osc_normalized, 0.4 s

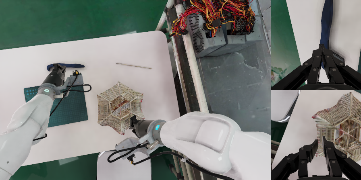R 344 -34 206, -12 25 -96, 84 55 4, 10. L 624 297 58, 56 9 -82, -83 -3 -56, 0. Camera 452 1 865, 7 -7 -100, -1 -100 7

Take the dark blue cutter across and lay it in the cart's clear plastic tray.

[0.000, 0.000, 0.000, 0.000, 0.000, 0.000, 0.82, -0.017, -0.005, 0.007, -0.004, 0.004, -0.003, 1.00]
